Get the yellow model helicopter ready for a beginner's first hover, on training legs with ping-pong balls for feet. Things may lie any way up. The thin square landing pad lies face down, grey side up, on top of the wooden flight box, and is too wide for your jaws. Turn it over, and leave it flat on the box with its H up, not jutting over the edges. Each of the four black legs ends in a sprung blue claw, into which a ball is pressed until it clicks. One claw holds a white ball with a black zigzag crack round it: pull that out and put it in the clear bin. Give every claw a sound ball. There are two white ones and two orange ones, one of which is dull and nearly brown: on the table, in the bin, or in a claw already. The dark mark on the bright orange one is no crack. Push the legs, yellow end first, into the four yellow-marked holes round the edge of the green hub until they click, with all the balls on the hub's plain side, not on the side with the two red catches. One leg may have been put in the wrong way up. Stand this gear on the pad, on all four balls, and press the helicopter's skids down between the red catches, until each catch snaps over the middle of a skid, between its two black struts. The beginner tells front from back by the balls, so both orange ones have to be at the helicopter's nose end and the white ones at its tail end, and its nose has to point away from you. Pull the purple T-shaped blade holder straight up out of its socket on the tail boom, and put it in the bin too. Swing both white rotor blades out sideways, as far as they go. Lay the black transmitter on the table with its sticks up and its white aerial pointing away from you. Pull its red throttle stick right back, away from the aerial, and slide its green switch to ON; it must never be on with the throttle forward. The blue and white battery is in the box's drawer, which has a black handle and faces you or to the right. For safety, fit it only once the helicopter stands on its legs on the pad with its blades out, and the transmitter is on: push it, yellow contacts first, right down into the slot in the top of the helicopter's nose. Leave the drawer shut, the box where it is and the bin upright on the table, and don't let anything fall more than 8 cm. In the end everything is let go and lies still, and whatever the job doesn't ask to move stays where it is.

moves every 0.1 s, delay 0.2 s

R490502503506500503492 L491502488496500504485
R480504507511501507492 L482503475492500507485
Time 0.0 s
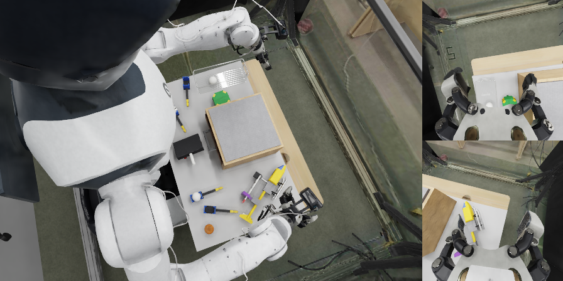C574 R586724258568557546556499417121e471672198 L561720406556582512518502402120e448676385

R481505505509501506494 L485502477493500505490
R482503505509500506491 L485502478492500506489
R481503506511501507491 L480503473490500508490
R486503504508501505495 L487501480493500505494
R483504505509501505500 L486502480494500505491e495499505
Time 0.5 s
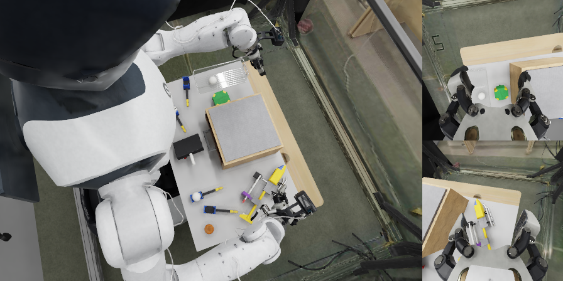C574 R577725261562555556554521419106e466673198 L552721394545589499519490402097e447677384

R478504507513501507500 L481503474491500507491e494499508
R481505505509500506500 L484504481494501506494
R483504504508501506491 L486503483495500506483
R479504506512501508491 L484503478493500507484
R476505507513501508486 L481503471491500507482e495498509
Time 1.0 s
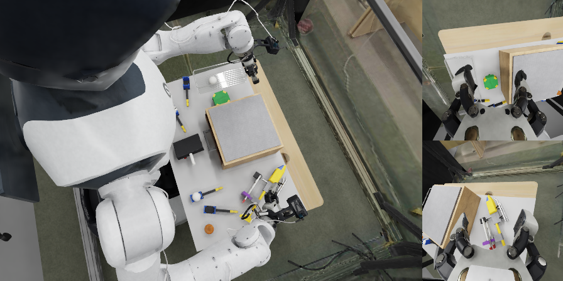C574 R567726265557550566550542425100e460673198 L544723383534593487521479404078e445677385

R478506505511501508491 L479504469490500508490e493495516
R485505503507501505495 L483504483495501506495
R485505503508501505491 L485502481494501506490
R481504505511501507491 L480502474491500508490
R485505503507501506494 L485502483495501506494
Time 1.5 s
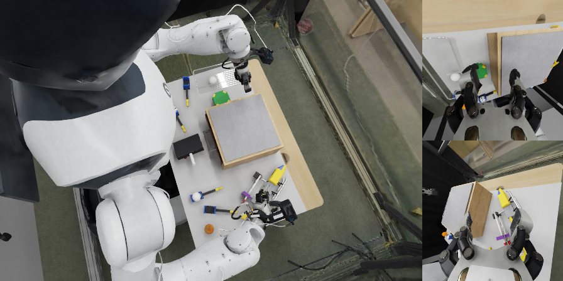C574 R558727268553543573545559433086e455673199 L536724371524593474524468408061e443676388

R484505504508501506500 L486502483495501505484
R479504506512501507500 L482502475492500507485e498494512
R481506504509501506500 L484503479494500506491e498494512
R481506505509501507492 L493502494
R478505507512501508492
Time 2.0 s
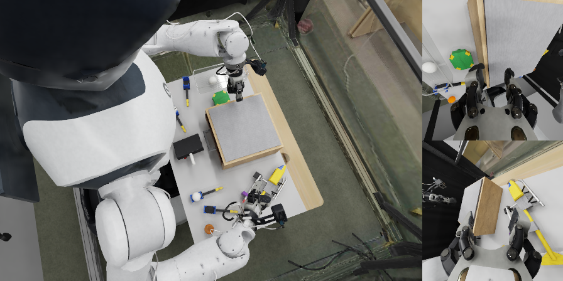C574 R550729270549536579536574444081e450673201 L527726359513591462529460413041e442673394

R475507507513501509487 Le503492512
R475507507513501509490 Le503489516
R475507507513501508486 L500500503
R475507507513501508490
R473507508514501510495
